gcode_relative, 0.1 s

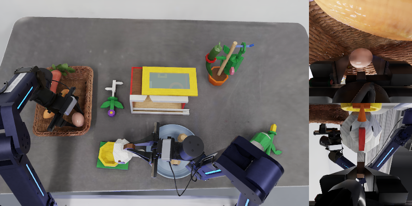R 199 55 144, 6 100 7, -100 6 -1, 14. L 329 263 39, -18 -51 -84, 94 -33 1, 49. Camera 11 10 865, 43 -3 -90, 0 -100 4

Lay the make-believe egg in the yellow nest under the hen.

T1 G91 G1 X0.0 Y0.0 Z0.0 A0.0 B0.0 C0.0 S7.0
T2 G91 G1 X0.1 Y-0.1 Z11.4 A0.0 B0.0 C0.0 S42.8
